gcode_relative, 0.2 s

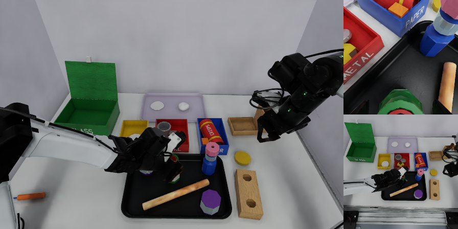R 252 -270 241, 23 12 -96, -45 89 0, 67. L 268 0 82, 47 -53 -71, -75 -67 0, 72. Camera -169 5 677, 75 0 -66, 1 -100 1

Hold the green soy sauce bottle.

T2 G91 G1 X0.3 Y0.7 Z0.5 A0.1 B-0.1 C-0.1 S68.4
